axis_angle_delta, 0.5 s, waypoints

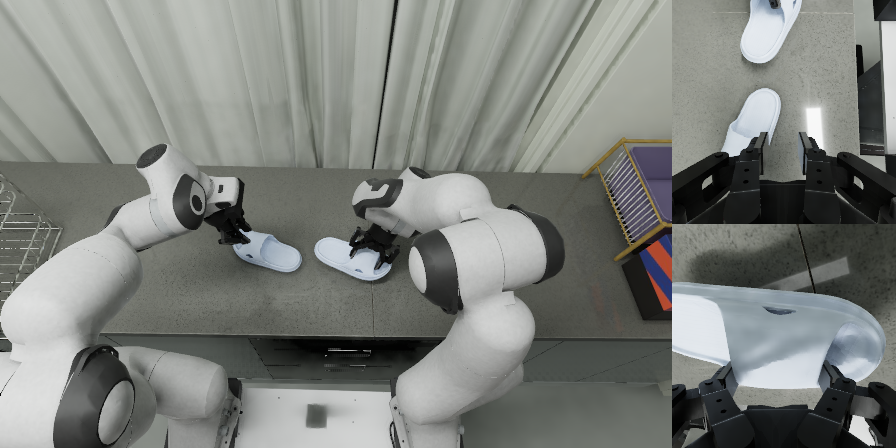R 378 -139 95, -28 37 -89, -33 -91 -27, 68. L 370 181 269, 1 -37 -93, -100 -1 -1, 28. Camera -149 -36 1182, 51 -2 -86, -1 -100 1

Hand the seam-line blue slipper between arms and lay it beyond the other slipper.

right position: -0.9 10.0 4.0; rotation: -0.04 -0.05 1.00 19.6; gripper: 2.9
left position: 5.1 -11.4 -8.6; rotation: -0.99 0.04 0.10 26.2
